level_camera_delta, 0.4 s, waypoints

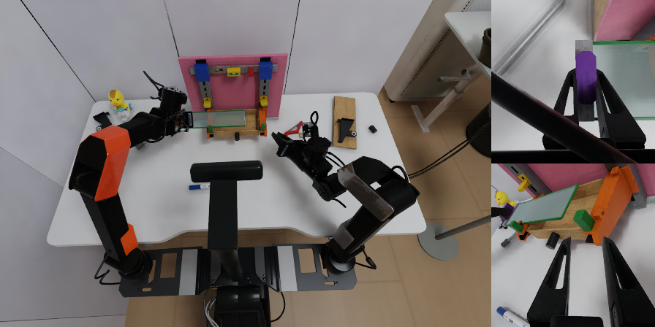R 93 676 488, -56 17 81, 73 57 38, 27. L -232 691 577, -1 69 72, 100 -1 3, 15. Camera 806, -1 87 49, 100 1 0

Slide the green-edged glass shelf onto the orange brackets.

R499500500500500500501 L546500502500502499486
